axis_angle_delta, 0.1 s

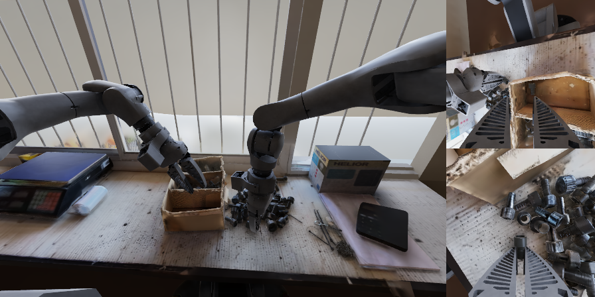R 191 -90 18, 0 0 -100, 82 -57 -1, 13. L 232 109 176, -7 -52 -85, 12 84 -53, 46. Base. Camera -238 26 565, 88 -1 -47, -2 -100 -2

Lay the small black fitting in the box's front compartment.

right position: -0.2 0.0 1.8; rotation: -0.01 0.94 -0.33 0.3; gripper: 0.0
left position: 0.0 0.0 0.0; gripper: 4.8
base: 0.0 0.0 0.0
